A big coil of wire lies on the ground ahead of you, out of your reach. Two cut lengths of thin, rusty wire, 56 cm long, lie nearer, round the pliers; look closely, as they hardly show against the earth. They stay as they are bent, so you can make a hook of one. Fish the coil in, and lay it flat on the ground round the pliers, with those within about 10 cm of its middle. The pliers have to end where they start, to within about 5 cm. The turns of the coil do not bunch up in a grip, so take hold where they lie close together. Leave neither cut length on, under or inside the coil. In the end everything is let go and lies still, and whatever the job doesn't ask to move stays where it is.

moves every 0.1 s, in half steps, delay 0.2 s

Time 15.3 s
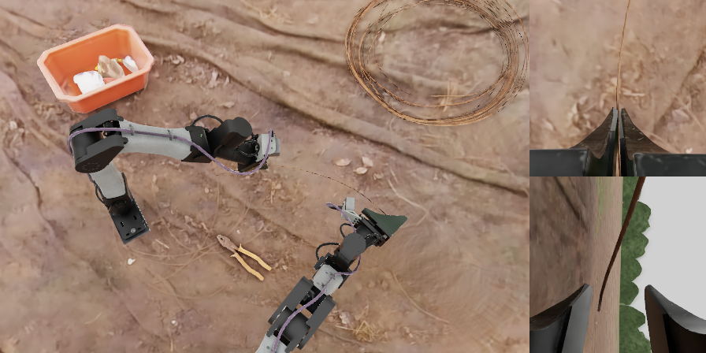C569 R593802338574504567503400503046 L503795373580560501501500400001

R491514515
R494514510
R497512505
R500510500
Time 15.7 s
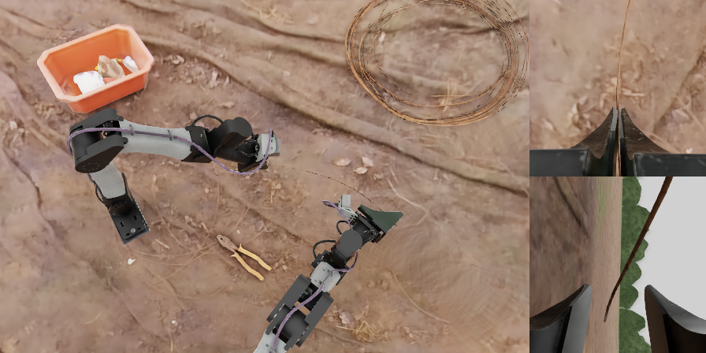C569 R591803341573504568503400503046 L503795373580560501501500400001

R501508498
R501508498
R501508498
R501508498
R501508498
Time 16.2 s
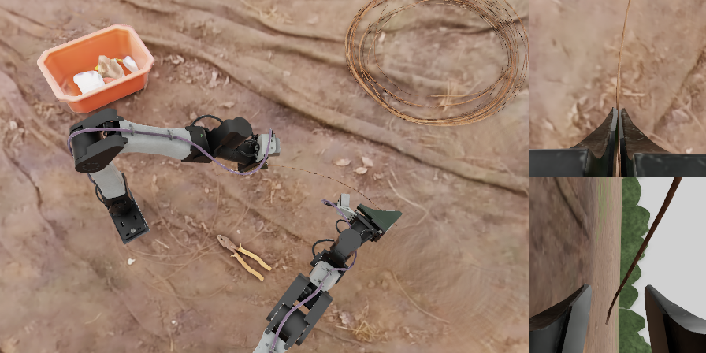C569 R591804342573504568503400503046 L503795373580560501501500400001

R500508500
R500506500
hold
hold
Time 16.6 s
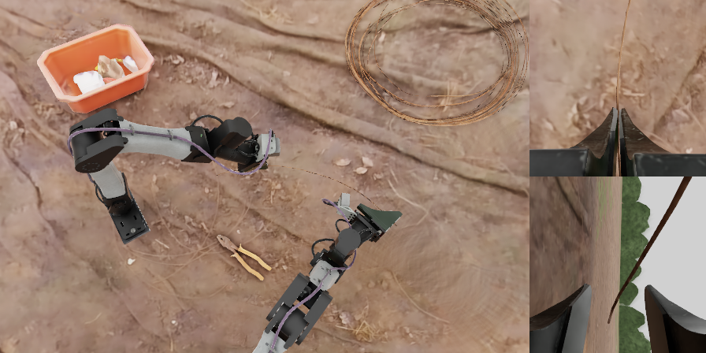C569 R591804342574504567503400503046 L503795373580560501501500400001

hold
R500502500498500499460
R500502500498500499460
R500502500498500499472
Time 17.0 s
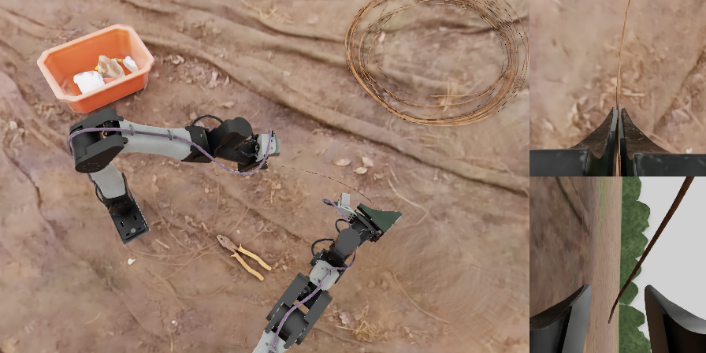C569 R591804342575504567503400503046 L503795373580560501501500400001

R500504500497498501495
R498504499
R498508499
R498506499
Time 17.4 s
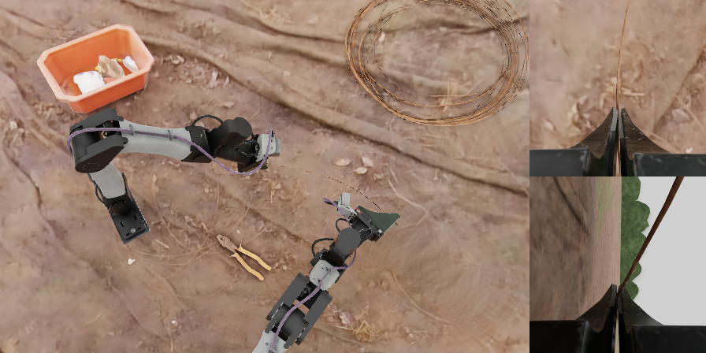C569 R591804342575503567503400502001 L503795373580560501501500400001

R498506499
R498506499
R498506499
R498506499
R499506497
R499506497523500523500 L503492499
R498506499550500549500 L504484498
R498504499572500570500 L508478495
R499492502592500584500 L510472492
R500466507609502590500 L512472488
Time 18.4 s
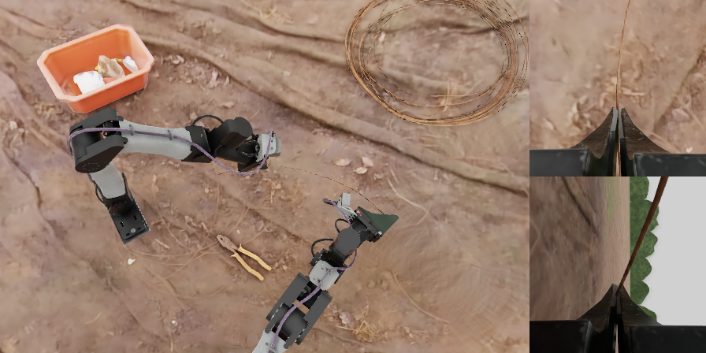C569 R591808341574507566512401497000 L503795373580560501501501400001

R503442511618504590500 L510474483
R502422515625506590500 L510480480
R506404518628506589500 L509484477
R506396520631508589500 L510490476493496503500
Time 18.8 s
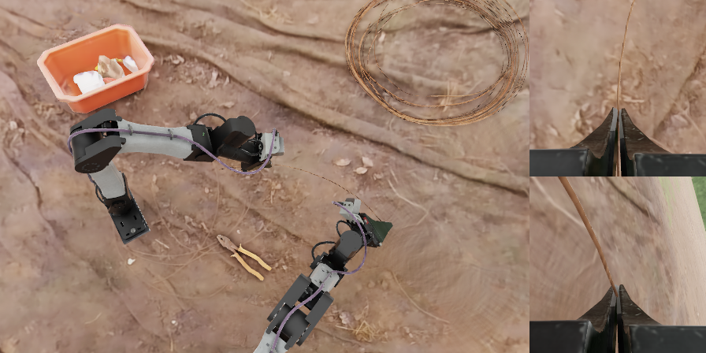C569 R590817339573515566544415470000 L505791372581559501500502400001

R504396521633506590500 L508496475492496505500
R503398523632506592500 L508506475491496506500
R501400522632506592500 L508514475492496509500
R503394523615506577500 L507514476492494509500
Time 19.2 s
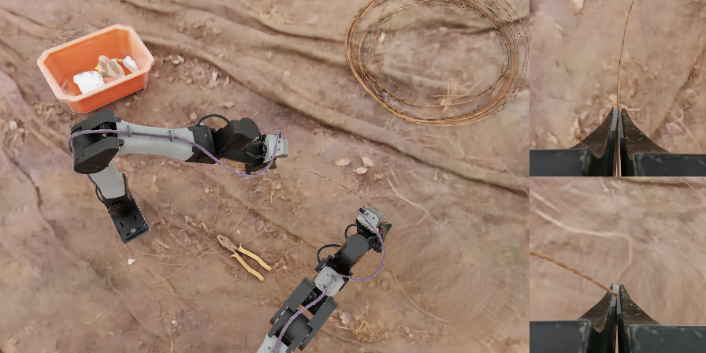C569 R591818338573515567566460437000 L509787370582557502499504400001

R503392523597504559500 L505514480494494510500
R503390523582502543500 L500514484494494510500
R502390524571500534500 L498512487494494510500
R501390522567500529500 L500514488493494512500
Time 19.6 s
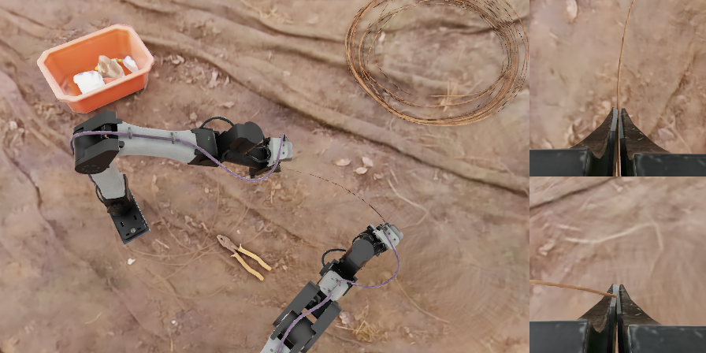C569 R591820338573515567565517426000 L512784366583556501499504400001

R501392522563498527500 L501514487491496511500
R501392522561498523500 L501514487491496511500
R502390524553498516500 L497518489492496509500
R500392523546498509500 L494522491494494510500
